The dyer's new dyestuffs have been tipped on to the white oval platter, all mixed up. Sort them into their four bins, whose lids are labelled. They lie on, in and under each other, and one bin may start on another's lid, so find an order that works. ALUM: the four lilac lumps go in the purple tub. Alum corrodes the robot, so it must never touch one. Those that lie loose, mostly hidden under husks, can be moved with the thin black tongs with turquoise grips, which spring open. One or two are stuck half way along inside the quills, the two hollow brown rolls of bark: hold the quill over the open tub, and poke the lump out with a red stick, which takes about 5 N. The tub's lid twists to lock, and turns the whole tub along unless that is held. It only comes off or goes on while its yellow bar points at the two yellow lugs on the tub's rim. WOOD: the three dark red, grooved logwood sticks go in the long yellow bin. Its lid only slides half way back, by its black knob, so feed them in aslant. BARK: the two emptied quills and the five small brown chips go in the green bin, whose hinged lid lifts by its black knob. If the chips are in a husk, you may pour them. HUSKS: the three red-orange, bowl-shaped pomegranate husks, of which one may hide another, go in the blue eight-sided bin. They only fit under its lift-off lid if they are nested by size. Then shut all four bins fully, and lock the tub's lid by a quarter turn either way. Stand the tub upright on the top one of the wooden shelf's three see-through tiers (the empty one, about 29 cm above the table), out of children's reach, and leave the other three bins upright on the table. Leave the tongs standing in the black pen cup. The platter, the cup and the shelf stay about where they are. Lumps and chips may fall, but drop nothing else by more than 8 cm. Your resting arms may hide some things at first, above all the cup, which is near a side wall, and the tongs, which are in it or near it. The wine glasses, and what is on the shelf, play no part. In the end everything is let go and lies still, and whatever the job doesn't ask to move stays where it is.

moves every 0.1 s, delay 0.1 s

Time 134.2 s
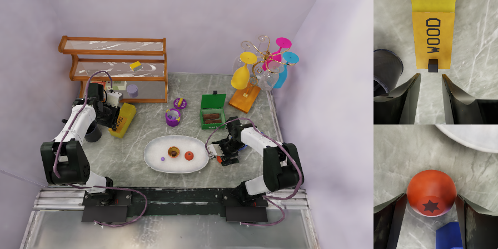C560 R561742338463592490468497595069 L427716374512593536594501467030

R502501501 L499505499
R502501501 L500504499
hold
hold
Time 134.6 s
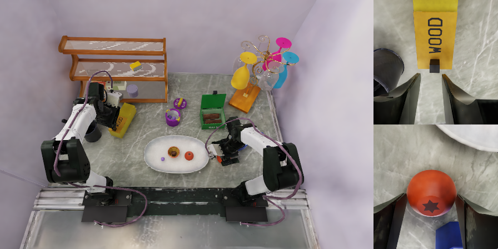C560 R561742338463593491468497595069 L427717374511593534594501467030

hold
hold
R500500500501500500514
R500500500501500500513
R501500498500500500512
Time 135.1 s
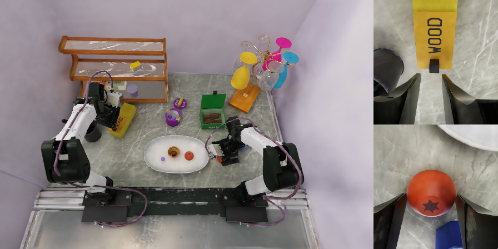C560 R561742338464593491468497595075 L427717374511593534594501467030

R500500495498500500500
R501491491497500500500
R502482488495500499500
R499466487495502499500
R494452489496503499500
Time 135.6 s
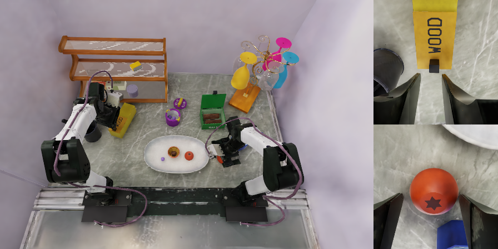C560 R562741338465593489468499595082 L427717374511593534594501467030

R471448493498500500500
R451452495498497500500
R432468495498492500500
R424482498497490499500
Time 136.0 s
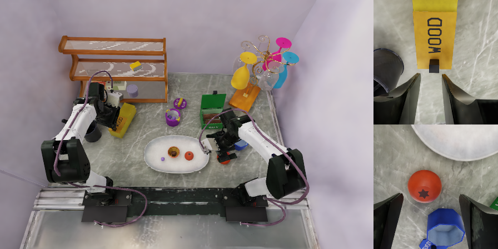C560 R551726340465593491463495593082 L427717374511593534594501467030

R418498502499489499500
R413506508503488501500
R438506505502490502479
R463503502501493503479
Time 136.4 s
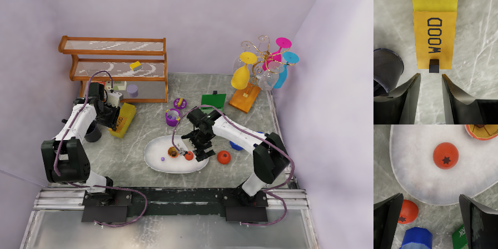C560 R525726340469594483447498585079 L427717374511593534594501467030

R487499501500497503484
R496496500
R497496500
R497496500
R497496500
R497496500
R497496500
R497496500
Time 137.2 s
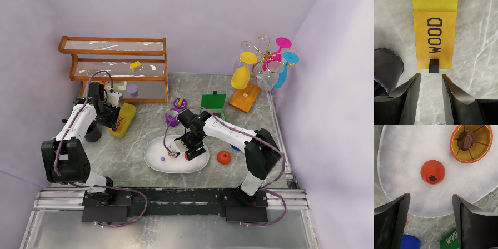C560 R520727341469594483444496583061 L427717374511593534594501467030

R498497499
R498498499
R499498498
hold
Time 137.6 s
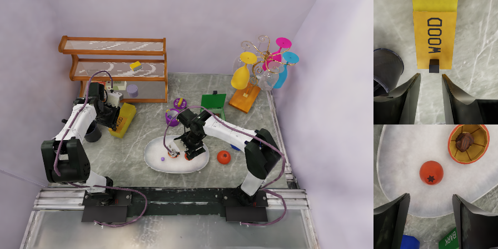C560 R519727341468593483444496583061 L427717374511593534594501467030

hold
hold
hold
R498508503503501499500
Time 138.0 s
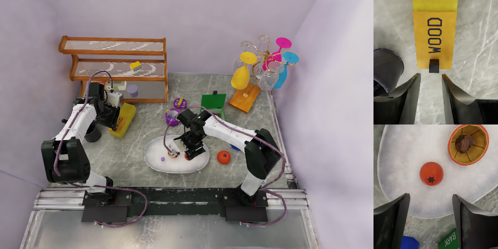C560 R519726341468593482443496582061 L427717374511593534594501467030

R495517506506502498500
R495530504507502497500
R497543501507502494500
R499543497504502493500
R501538498503502493500
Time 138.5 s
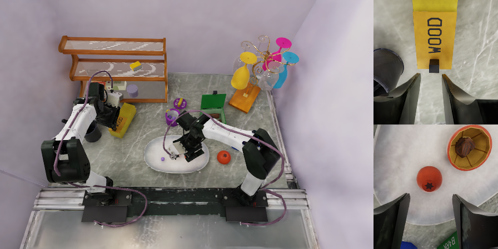C560 R518732340468594485443494582061 L427717374511593534594501467030

R501529500502502496500
R502524500501502497500
R503516500500502497500
R503511500500502497500
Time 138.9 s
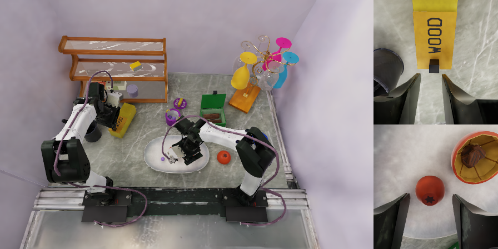C560 R517738340470594485442494582061 L427717374511593534594501467030

R504508499500502497500
R503508499
R503508499
R503508499
R503508498
R503508498
R503507499
R504507499
R504506499
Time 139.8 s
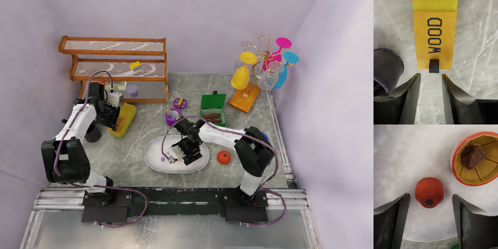C560 R517739340470594485443495582061 L427717374511593534594501467030

R503503500
hold
hold
hold
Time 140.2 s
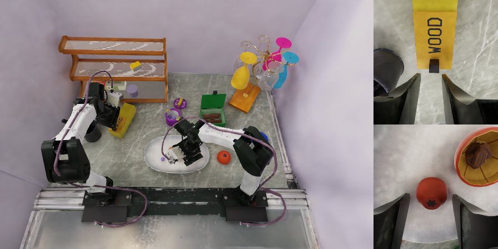C560 R519741340472595486444496583061 L427717374511593534594501467030

hold
R499499500500499501472 L510496486491490500540
R499499500500499501472 L520492472482480500540
R499499500500499501480 L543481463473471499530
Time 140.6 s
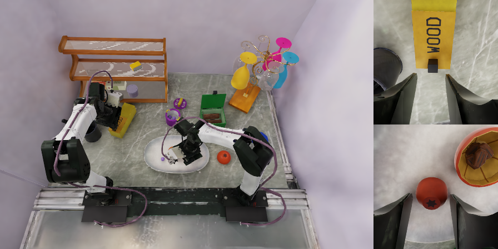C560 R519741340472595486444496583049 L428717373511594532595500470054

R499500500500499501488 L557475459468464500500
R500500499499499500488 L570479459465462499500
R501500499499500500488 L575486458464460499500
R503493497498500499490 L581495458461461497500
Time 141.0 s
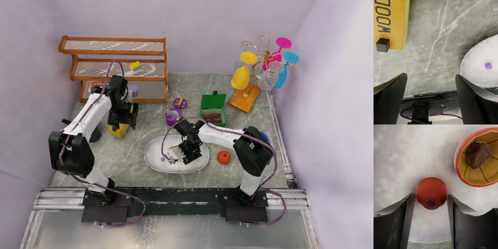C560 R519741340472595486444496583045 L449709368510599513599491493070

R505486495498500498490 L587499460459461494500
R505473495498500498490 L589506463460463493500
R504461496 L588511466462464493500
R515453503499505502490 L582522471466469494500
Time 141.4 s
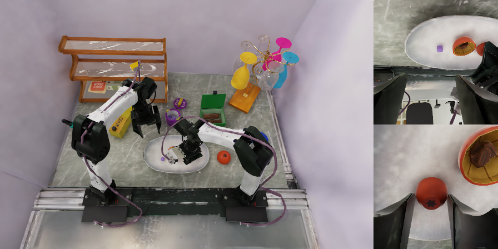C560 R519739339474595484444498583045 L476712360517597484596488526070

R528449509499510504490 L578530478470472495500
R554459511497516504490 L556531482476480498500
R571471512495520504490 L536528483482487500500
R578481513496522504490 L515515488488493501500
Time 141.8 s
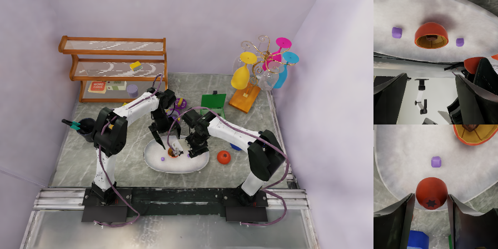C560 R528727343470595489454496589045 L496723352526590464587494548070

R579487511496522504490 L502507492493496502500
R575490516497523505490 L492504494495499504500
R572492520499524506490 L486502495496500505500
R572498526500524506490 L486502495496500505500
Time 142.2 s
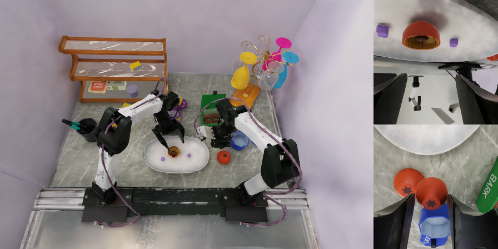C560 R554724350466594497484497599045 L500724351528588462586495551070

R571502531501524506490 L486502495496500505500
R558505525501520504490 L487502494496500505500
R545506519500516502490 L488502493496501505500
R521501511501508501490 L488502493496501505500
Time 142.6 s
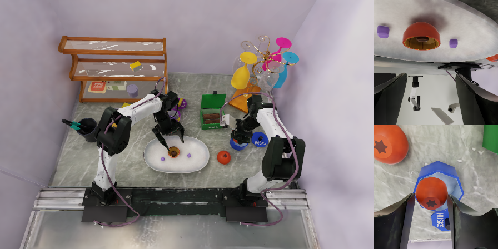C560 R579726357465593507516498599045 L499724351528588462585495552070

R507496508502503501490 L489502493496501505500
R501494507503500501490 L491502495497501504500
R501495506 L494503496498501502500
R500495505 L497503497
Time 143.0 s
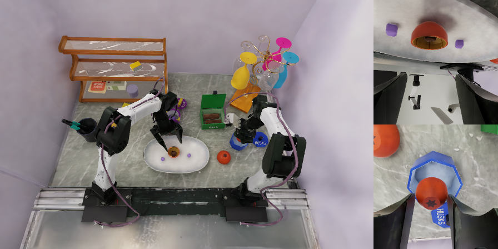C560 R580727358465593508518498598045 L497724350525588460585500552070

R500495505 L499503498
R500495504
R500497503
hold
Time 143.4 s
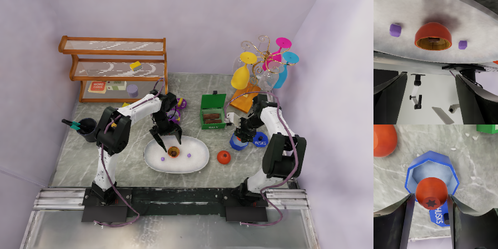C560 R580726359466593510518497598045 L496724350524588459586500552070

hold
hold
hold
hold
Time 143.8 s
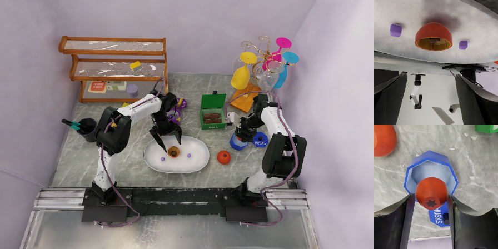C560 R580726359465593510518496598045 L496725349524588459586500551070

hold
hold
R501506502501500500490 L504511504503500499500
R501512505502500500490 L506521507506499499500
R502521504 L506533504506499500500
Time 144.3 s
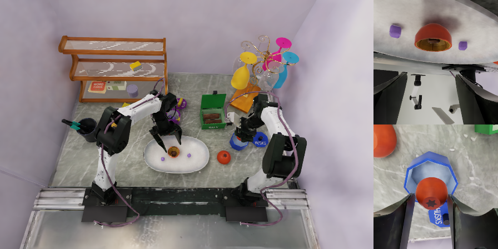C560 R580726360464593511518496598045 L496727350525588460586499551070

R501530501500500501490 L506539501506499502500
R501533497 L506534500504499502500
R500530496 L506526499502499502500
R499524496498500500490 L506517500501499500500
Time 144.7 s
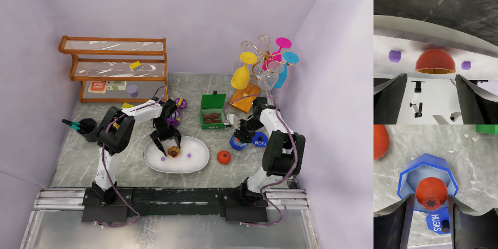C560 R581732360464593511518495598045 L495736348523589461586500551070

R499520496 L505512501500499499500
R499513496 L504505501
R498507494 L504500501
R499504495 L504497500
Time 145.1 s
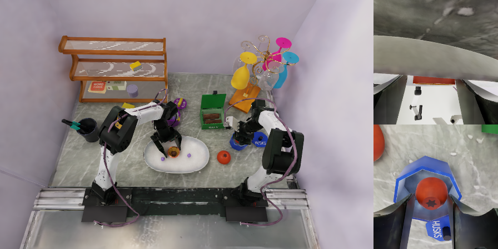C560 R581736360464593511518495598045 L496739348523589461586500551070

R499504495 L504496500
R499504495 L504497500
R498504495 L504496500
R499504495 L504497500
R499504495 L504497500
R499503496 L504497500
R499502497 L503497500
L503497501
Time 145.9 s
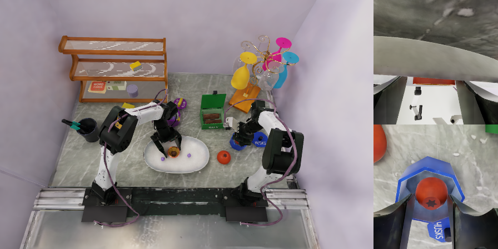C560 R581736359464593510518496598045 L496740348523589461586500551070

L503497501
L503497501
L502497501
L502497501
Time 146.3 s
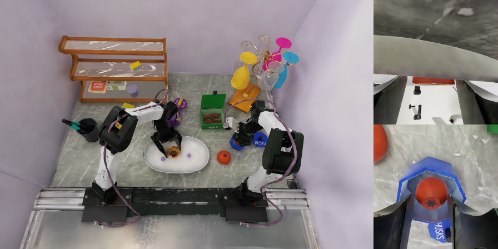C560 R581737359464593510518497598045 L496739348523589461586500552070

L501498500
hold
hold
hold
R500500500499500500514 L499499500500500500476
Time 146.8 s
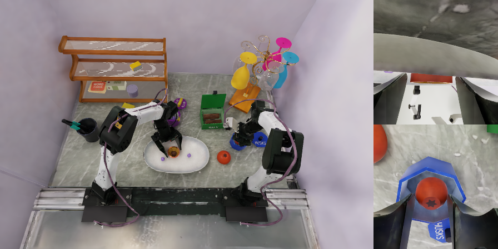C560 R581737359464593510518497598045 L497739349524589462586499552070

R500500500499500500507 L499499500500500500476
R500499499499500500506 L500499500500500500482
R500498498 L500500500500500500489
R500490495497500500500 L499499499500500500489
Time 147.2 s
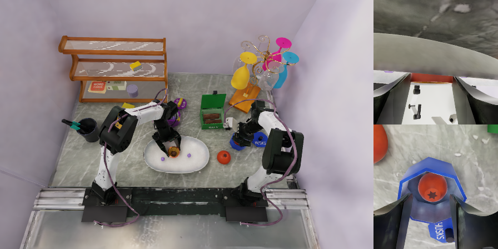C560 R580737359464593510518497598052 L497739349524589461586500552058

R500481493496500500500 L499498499499500500489
R500469492497500500500 L497488497
R500460492 L496479495498500501490
R500456495 L496466495499501501490
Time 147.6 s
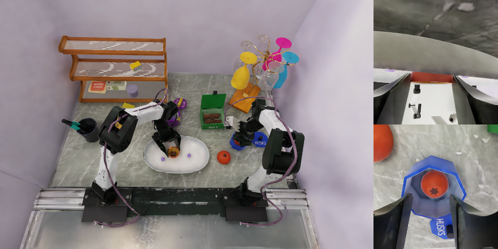C560 R580733358463593508518499598052 L496739348523589460586501552058

R500456498501500500500 L496455496500502501490
R500469500502500500500 L497452500506510499490
R500482500 L496455502510518499490
R500494498 L499469508514527499490
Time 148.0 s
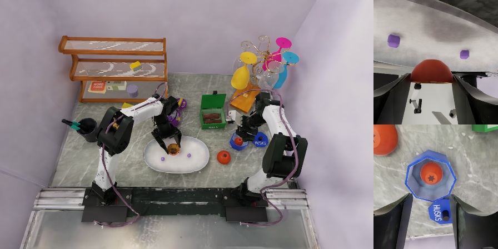C560 R581723360464593510518497598052 L497728349523589461587500550058

R500499499 L500482513517533500490
L504489520519537500490
L506497523520539500490
L507502526521540500490
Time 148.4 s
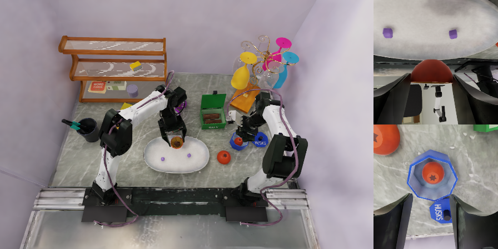C560 R581722359464593509518497598052 L503717353519594472596488524058

L507502528522540499490
L510501531524540498490
L513501534525540498490
L519503538527540497490
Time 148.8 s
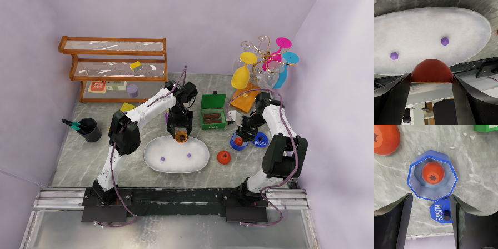C560 R581722359464593509518497598052 L509714360517598485597481486058

L524504543529539495490
L525505544530539495490
L526504546531539495490
L528504546531539495490
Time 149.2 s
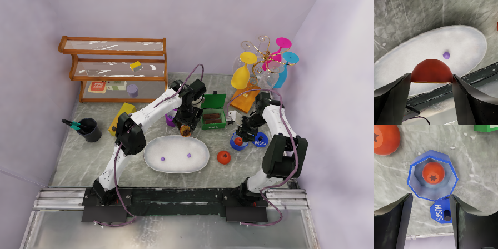C560 R581723359463593509518498598052 L517712366520598500584483449058

L529504546531539494490
L526507540528536495490
L522509536526533496490
L512511526517522498490
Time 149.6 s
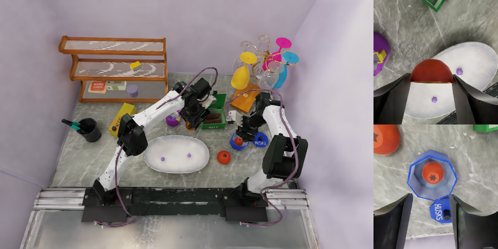C560 R581722359464593510518497598052 L524713373530595513558493419058

L506506519511513498490
L505498517508506497490
L505498514507503497490
L505498512506502497490
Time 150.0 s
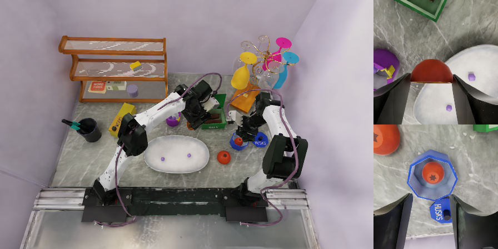C560 R581722359464593510518497598052 L525715374530594514550497413058

L505498512506502497490
L504498511506502497490
L504498511506502497490
L504497510505501498490
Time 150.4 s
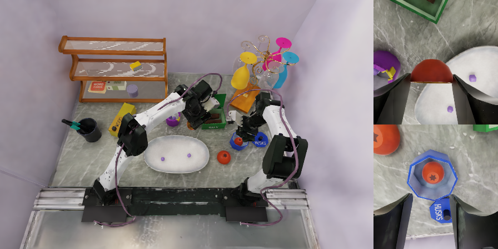C560 R581722359464593510518497598052 L525715374531594515549498413058

L503494509505501498490
L502492508504500498490
L500493506503499499490
L499494504
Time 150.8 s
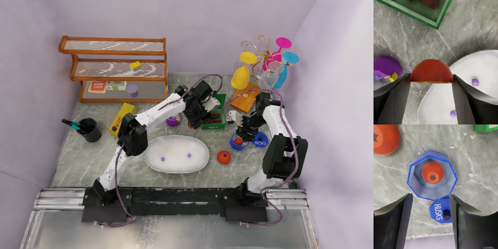C560 R581722359464593510518497598052 L526716376533593517547499412058

L498494503
L498494502
L499494501
L500495500
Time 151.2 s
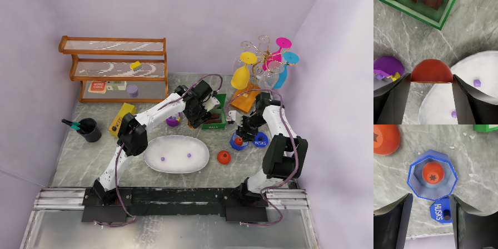C560 R581722359464593510518497598052 L526716377532593518548500412058

L500496499
L500498499
hold
L500502498
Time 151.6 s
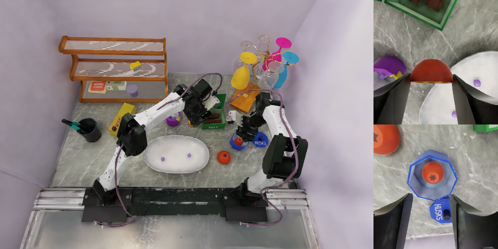C560 R581722359464593510518497598052 L526714377533592519548501412058

L499503497
L499504497
L499504498
L500504498
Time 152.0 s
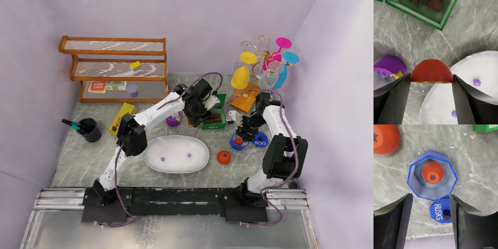C560 R581722359464593510518497598052 L526713377533592519548501412058

L500503499
L500503499
L508501504501500497490
L517500509503500493490
L529498514505500489490
L540496519507500485490
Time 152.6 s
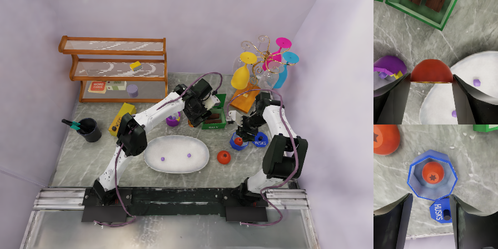C560 R581722359464593510518497598052 L527713378535591521548501412058

L547496520507500483490
L549500520507500483490
L549505519507501483490
L549507518507502484490
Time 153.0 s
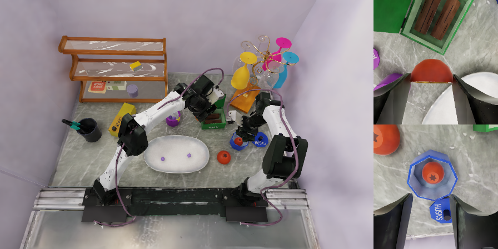C560 R580722359463593510518497598052 L535708384546584529550502414058

L550505521508502482490
L551505523509502481490
L548497523511502477490
L545489522514502474490
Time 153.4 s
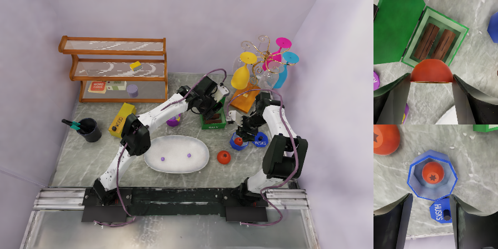C560 R580722359463593510518497598052 L545707389557575535551502414058

L539489519515503472490
L534480517517502470490
L530465517520502466490
L527456515522502465490
